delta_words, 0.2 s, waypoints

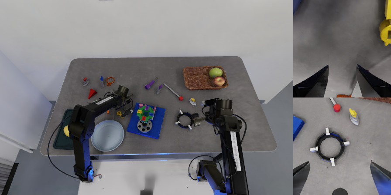R 268 769 371, -11 83 55, 98 0 19, 84. L -189 949 566, -6 87 48, -87 19 -46, 38. Camera 986, -2 85 53, 100 3 0

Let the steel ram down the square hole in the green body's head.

R right 0 tipaway 0 open 1 L left 16 up 6 away 1 tipaway 5 cw 2 tipleft 8 open 1
